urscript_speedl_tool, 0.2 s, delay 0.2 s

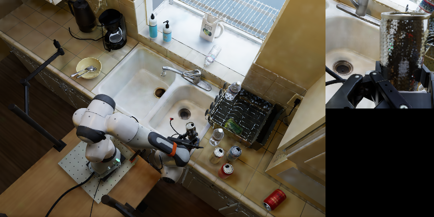R 173 1296 500, 43 33 84, 89 -32 -33, 57. Camera 1417, 0 89 46, 100 0 0

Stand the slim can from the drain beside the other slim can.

speedl(in_tool([-0.057, 0.180, -0.077, -0.65, 0.32, 0.70]), a=5)
rq_move(92)
